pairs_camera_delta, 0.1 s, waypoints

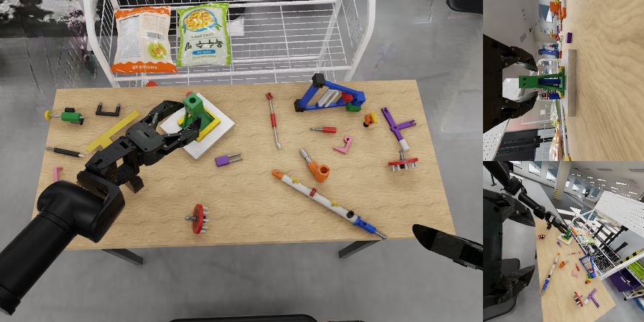R 267 102 545, -59 -26 77, 73 24 64, 94. L -120 -116 862, 64 -57 51, -75 -61 26, 54. Camera 846, 0 -38 -92

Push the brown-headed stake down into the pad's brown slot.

R: position x=+0 y=+0 z=+1 | L: position x=-9 y=+8 z=-8 rotation rx=+0.0 ry=-0.1 rz=-0.1 grip=-1
